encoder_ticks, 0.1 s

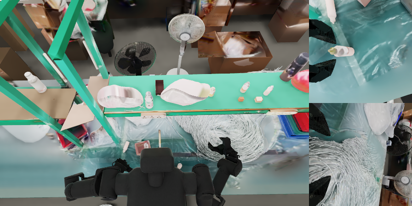R joints 14 -9 -41 -109 14 26 66, 379 -460 230, 76 27 -59, 35 -94 2, 95. L joints 3 64 -62 -128 -70 42 -73, 197 297 105, 13 22 -97, -87 50 0, 42. Camera -106 -13 1591, 53 2 -85, -1 -100 -2
2211,1950,1576,812,2203,2348,2800,95,2078,2777,1346,586,1246,2524,1223,42

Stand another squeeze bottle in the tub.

2211,1950,1576,812,2203,2348,2800,95,2077,2773,1346,594,1249,2522,1227,0
